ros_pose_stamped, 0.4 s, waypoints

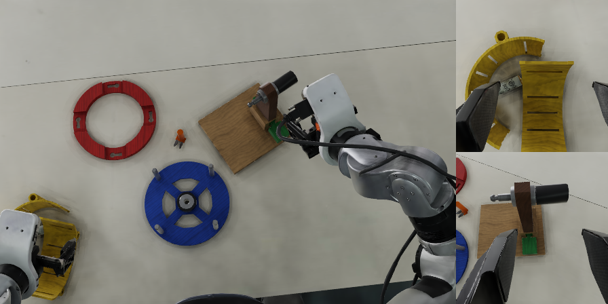R 348 -131 150, 69 33 -65, 45 -89 1, 51. L 198 259 82, 59 -16 -79, -26 -97 0, 78. Camera 87 -5 919, 26 -2 -97, -6 -100 0
right_pose: {position: {x: 0.3482, y: -0.1306, z: 0.1501}, orientation: {x: -0.882, y: -0.211, z: -0.411, w: 0.091}}
right_gripper: {position: 0.0507}
left_pose: {position: {x: 0.1979, y: 0.2587, z: 0.0821}, orientation: {x: 0.939, y: -0.122, z: 0.317, w: 0.044}}
left_gripper: {position: 0.0778}

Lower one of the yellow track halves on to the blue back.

right_pose: {position: {x: 0.3484, y: -0.1306, z: 0.1500}, orientation: {x: -0.882, y: -0.211, z: -0.411, w: 0.091}}
right_gripper: {position: 0.0512}
left_pose: {position: {x: 0.2203, y: 0.2487, z: 0.0371}, orientation: {x: 0.939, y: -0.123, z: 0.318, w: 0.046}}
